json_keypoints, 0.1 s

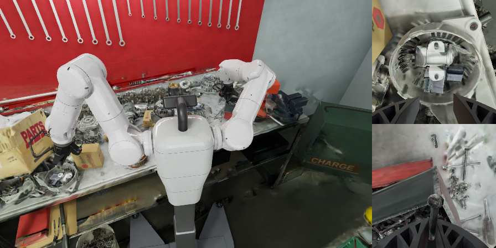R 555 -366 185, 25 -20 -95, 71 70 4, 4. L 146 559 171, 9 36 -93, -99 17 -3, 39. Camera -577 62 958, 76 -10 -65, -13 -99 0
{"right": {"points": [525.0, -342.5, 299.3, 545.8, -374.7, 184.9, 563.2, -357.7, 185.9]}, "left": {"points": [135.0, 515.9, 282.3, 117.0, 564.2, 170.0, 175.4, 554.4, 172.0]}}

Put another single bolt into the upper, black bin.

{"right": {"points": [543.4, -371.8, 290.5, 562.1, -402.6, 175.6, 576.6, -388.8, 176.0]}, "left": {"points": [135.3, 516.1, 282.3, 116.7, 564.6, 170.0, 176.3, 554.6, 172.1]}}
